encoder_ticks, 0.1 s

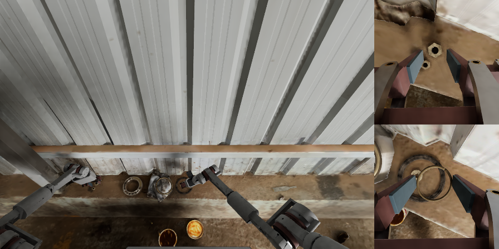R joints 131 -104 -125 -25 9 42 7, 609 -4 49, 40 16 -90, 43 -90 3, 58. L joints -105 -70 115 -53 -19 49 -34, 611 562 27, 24 7 -97, 37 -93 2, 39. Torso joints 387. Base. Camera 113 -1 1039, 70 1 -71, 0 -100 -1
3539,868,626,1761,2155,2522,2123,58,859,1246,3358,1444,1833,2601,1657,39,387,0,0,2048

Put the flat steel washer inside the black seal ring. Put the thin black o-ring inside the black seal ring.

3543,865,626,1772,2159,2512,2116,54,856,1245,3358,1448,1832,2599,1658,38,387,0,0,2048
